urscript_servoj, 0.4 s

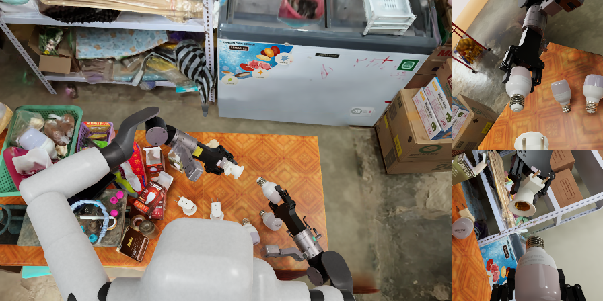R joints -45 31 1 -116 -51 -25 -18, 334 -171 192, 84 53 7, 14 -35 92, 49. L joints -82 37 97 -83 -27 -28 -48, 410 -27 219, -16 -79 -59, -59 55 -58, 34. Camera -26 -31 1240, 43 1 -90, 3 -100 0
servoj([-0.7793, 0.5323, 0.0231, -2.0292, -0.8926, -0.4406, -0.3200]) # right
rq_move(79) # right
servoj([-1.4285, 0.6394, 1.6967, -1.4505, -0.4652, -0.4811, -0.8381]) # left
rq_move(133) # left

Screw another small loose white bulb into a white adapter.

servoj([-0.6814, 0.5319, -0.0151, -2.0009, -1.1337, -0.4293, -0.4426]) # right
rq_move(232) # right
servoj([-1.3480, 0.5551, 1.6442, -1.2282, -0.5375, -0.8589, -0.8665]) # left
rq_move(255) # left
